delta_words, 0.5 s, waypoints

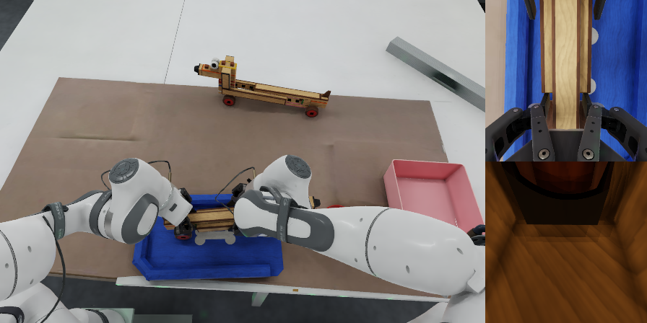R -20 901 336, -45 89 -2, 6 1 -100, 79. L -134 903 326, 32 95 2, 7 0 -100, 49. Camera 975, 2 86 51, 100 -2 0

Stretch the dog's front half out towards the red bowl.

R right 5 down 4 away 1 tipnear 1 tipright 1 close 55 L left 2 near 2 tipaway 0 close 49
